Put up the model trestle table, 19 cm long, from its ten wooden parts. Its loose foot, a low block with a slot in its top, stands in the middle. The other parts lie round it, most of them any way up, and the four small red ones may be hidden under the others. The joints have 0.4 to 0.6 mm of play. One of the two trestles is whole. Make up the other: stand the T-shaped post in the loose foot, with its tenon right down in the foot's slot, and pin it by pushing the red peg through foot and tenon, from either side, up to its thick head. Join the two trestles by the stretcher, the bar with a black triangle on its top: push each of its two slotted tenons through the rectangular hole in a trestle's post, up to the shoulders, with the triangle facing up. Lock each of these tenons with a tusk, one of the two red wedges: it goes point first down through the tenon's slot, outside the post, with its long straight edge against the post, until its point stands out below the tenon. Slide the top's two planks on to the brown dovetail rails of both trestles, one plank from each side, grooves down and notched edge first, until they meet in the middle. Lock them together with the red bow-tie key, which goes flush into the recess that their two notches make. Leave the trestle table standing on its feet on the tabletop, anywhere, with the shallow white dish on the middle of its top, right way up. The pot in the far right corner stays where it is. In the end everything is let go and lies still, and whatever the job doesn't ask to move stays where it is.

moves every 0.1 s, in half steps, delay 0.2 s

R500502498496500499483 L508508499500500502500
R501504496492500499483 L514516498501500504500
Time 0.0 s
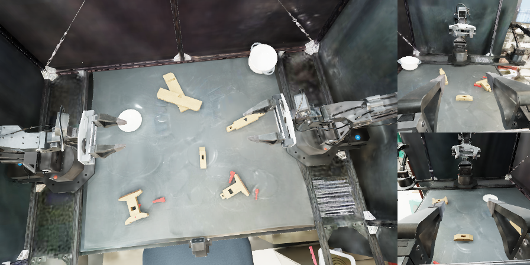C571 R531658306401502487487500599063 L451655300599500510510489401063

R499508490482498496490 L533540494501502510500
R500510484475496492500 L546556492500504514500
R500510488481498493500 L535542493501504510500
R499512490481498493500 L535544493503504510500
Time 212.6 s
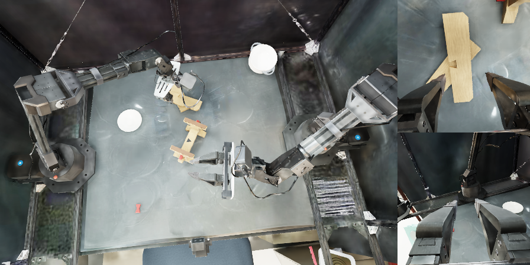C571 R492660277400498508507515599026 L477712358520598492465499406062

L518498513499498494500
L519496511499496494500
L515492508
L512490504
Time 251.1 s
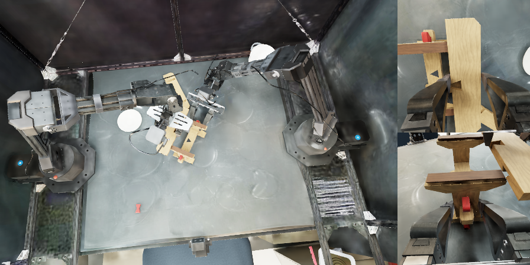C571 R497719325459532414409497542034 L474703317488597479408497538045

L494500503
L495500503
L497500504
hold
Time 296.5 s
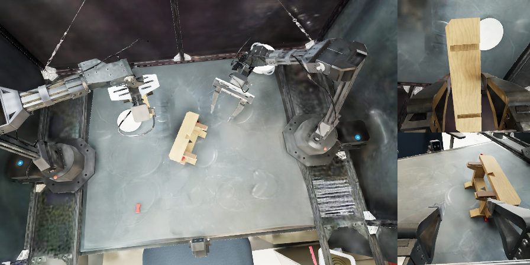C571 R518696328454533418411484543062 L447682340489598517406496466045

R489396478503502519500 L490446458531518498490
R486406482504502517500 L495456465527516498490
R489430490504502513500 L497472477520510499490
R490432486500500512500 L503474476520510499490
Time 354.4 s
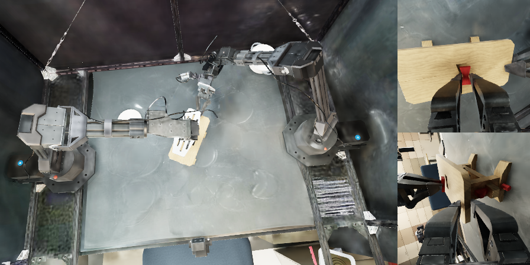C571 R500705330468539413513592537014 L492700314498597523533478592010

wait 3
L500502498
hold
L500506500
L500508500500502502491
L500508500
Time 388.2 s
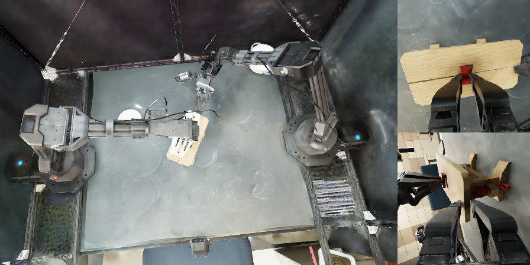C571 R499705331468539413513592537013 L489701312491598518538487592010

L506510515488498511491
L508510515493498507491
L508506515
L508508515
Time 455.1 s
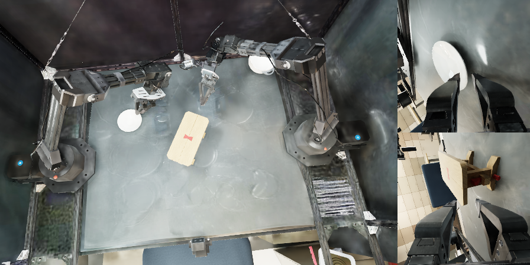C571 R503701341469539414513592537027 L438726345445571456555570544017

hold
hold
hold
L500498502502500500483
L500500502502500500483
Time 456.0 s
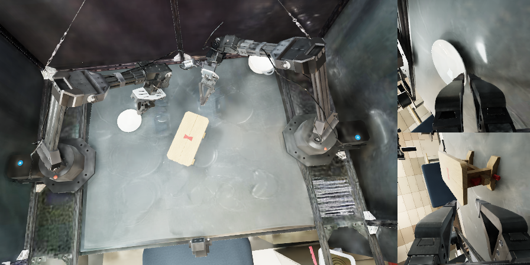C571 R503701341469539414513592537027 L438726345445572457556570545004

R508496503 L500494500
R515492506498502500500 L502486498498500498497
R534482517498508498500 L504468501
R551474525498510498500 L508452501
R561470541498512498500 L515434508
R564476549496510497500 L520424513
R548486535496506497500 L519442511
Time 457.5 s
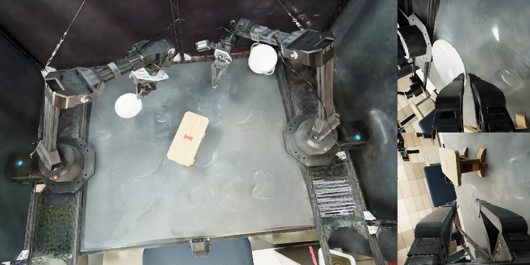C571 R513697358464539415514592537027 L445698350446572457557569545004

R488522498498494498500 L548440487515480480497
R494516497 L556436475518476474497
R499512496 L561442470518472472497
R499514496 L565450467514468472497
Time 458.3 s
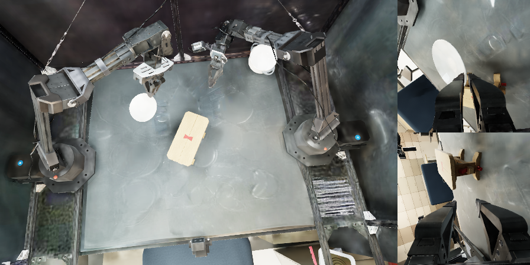C571 R510700359467540414513592538027 L461681343475586456549551571004

L568496461489460490497
L568502461487460492497
L564514462482462498497
L562524462477464503497
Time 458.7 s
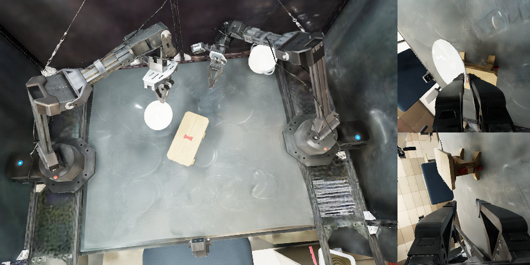C571 R510701358468539414513592537027 L472679336492586450533550580004

L560538464475466509497
L555548467474466511497
L538538477481478507497
L531540482483482508497
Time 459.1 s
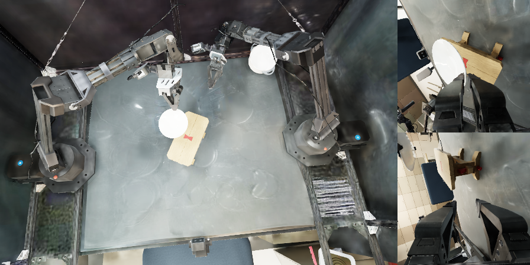C571 R510701358468539414513592537027 L481682330503581441512558580004

L528540484485484508497
L528542484484484510497
L522534485487490506497
L516532490489494505497
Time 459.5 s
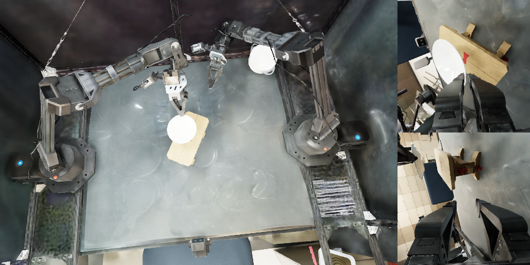C571 R510701358468539414513592537027 L486687327507576435500565576004

L513528492491494505497
L511530493491494505497
L511528491492494503497
L511528491494496503497
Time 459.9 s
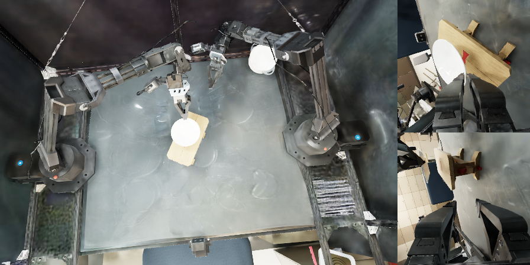C571 R510701358468539414513592537027 L488690326508574433495568573004

L509528493494498503497
L507528495494498503497
L506524497
L505518497
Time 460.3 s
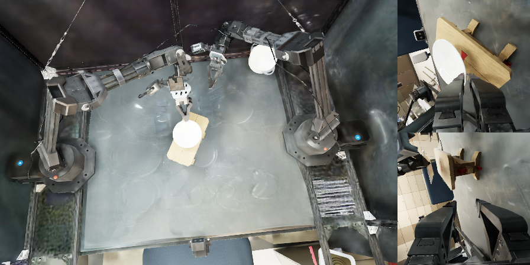C571 R510701358468539414513592537027 L489693325508573432493569572004

L505514497
L504512499
L504512499
L505512497
L502510498
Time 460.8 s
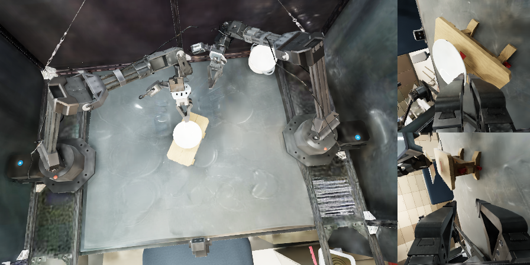C571 R510701358468539414513592537027 L489694325508572431492569572004

L504504501
hold
hold
hold
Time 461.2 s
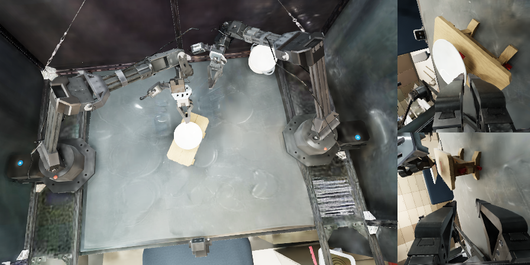C571 R510701358468539414513592537027 L489696325508571430492570571004

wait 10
L500504502
L499506504498500498497
L499512506496500497497
L499516506
L497518508494498501497
L495514507
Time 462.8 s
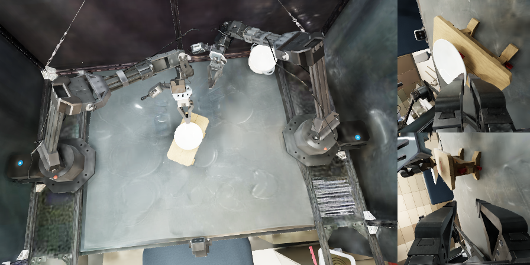C571 R510701358468539414513592537027 L490697324508570429494571570004

L495514507
L495516505
L495516503
L495514503
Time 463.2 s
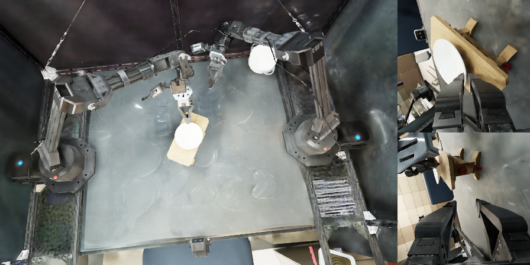C571 R510701358468539414513592537027 L490699325508569428494572569004

L494512503
L494512501
L495508503
L495506503
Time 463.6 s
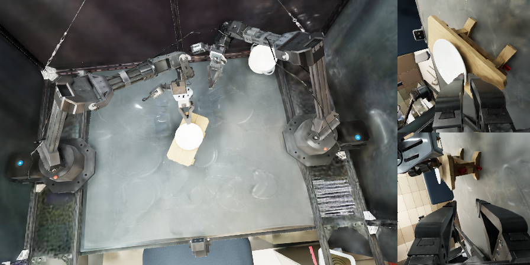C571 R510701358468539414513592537027 L490700325508569428494573569004

L494504503
L494504503
L495504503
L496504501
L498502502
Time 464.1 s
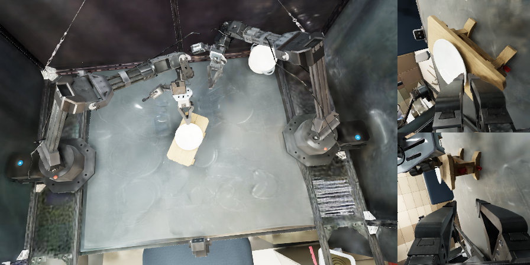C571 R510701358468539414513592537027 L490700325509568427493573568004

hold
L497504504
hold
hold
L500500500
L500500500
hold
hold
L500500500500500500514
L500500502500500500514
L502500498500500500511
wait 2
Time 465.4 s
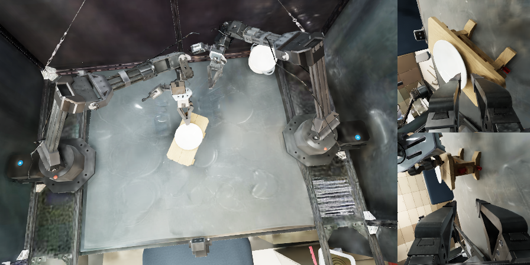C571 R510701358468539414513592537027 L489701325508568427493574567014

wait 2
L502498502
L501496506
L500488514
L501480522
L501468536
L500454540
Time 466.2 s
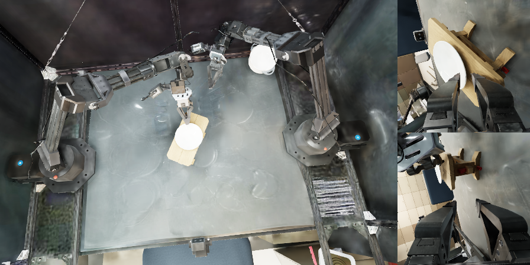C571 R510701358468539414513592537027 L489700326507568427493573568016

L500440542
L500432544
L501432538
L502434533
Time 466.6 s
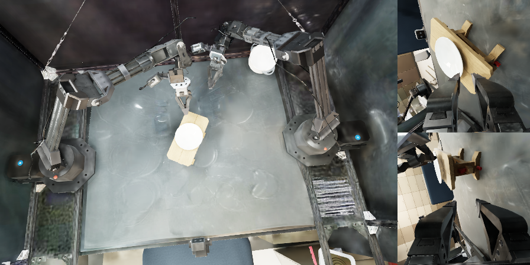C571 R510701358468539414513592537027 L488693334507569428491572568017

L501448520
L503460510
L506474501
L506484497
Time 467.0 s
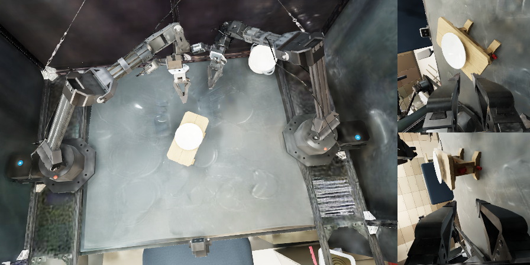C571 R510701358468539414513592537027 L487685340507569428491573568017

L507488495
L505490495
L505490495
L505490495
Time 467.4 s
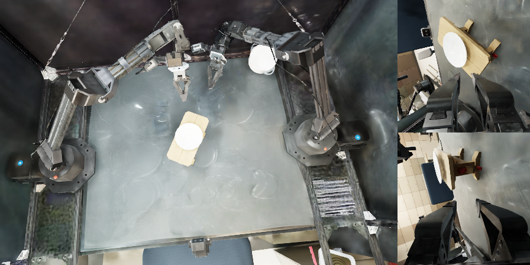C571 R510701358468539414513592537027 L487684340507569428491573568017

L505492495
L505492497
L503494496
hold
hold
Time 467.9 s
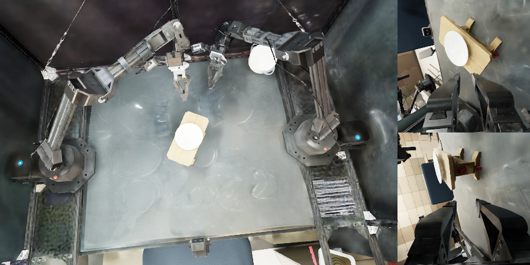C571 R510701358468539414513592537027 L487683340508568428493573568017

hold
hold
hold
hold
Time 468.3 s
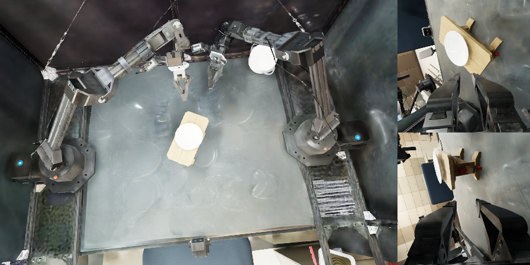C571 R510701358468539414513592537027 L488683340508568428493573568017

hold
hold
hold
hold
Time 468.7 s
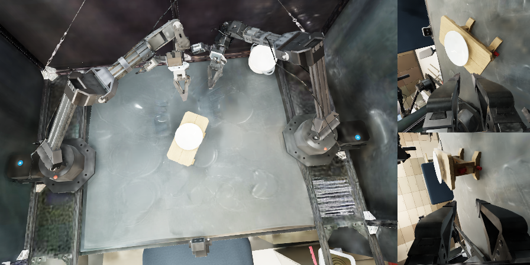C571 R510701358468539414513592537027 L488683340508568428493573568017

hold
hold
hold
hold
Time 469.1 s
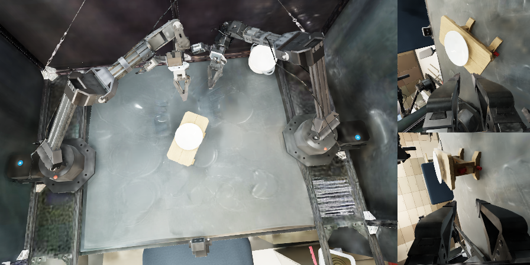C571 R510701358468539414513592537027 L488683340508568428493573568017

done
